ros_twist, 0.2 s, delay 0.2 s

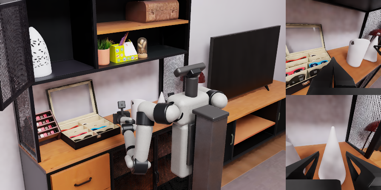R 617 -362 -329, 98 -22 1, -22 -98 2, 79. L 575 48 -279, 92 -40 0, -40 -92 0, 0. Base. Camera -986 1080 518, 74 -58 -34, -61 -79 0

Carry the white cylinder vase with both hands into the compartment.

right_twist: {linear: {x: -0.099, y: 0.055, z: 0.002}, angular: {x: -0.01, y: -0.01, z: 0.07}}
right_gripper: {position: 0.081}
left_twist: {linear: {x: -0.006, y: -0.151, z: -0.098}, angular: {x: -0.05, y: 0.10, z: -0.15}}
left_gripper: {position: 0.000}
cmd_vel: {linear: {x: 0.000, y: 0.000}, angular: {z: 0.00}}
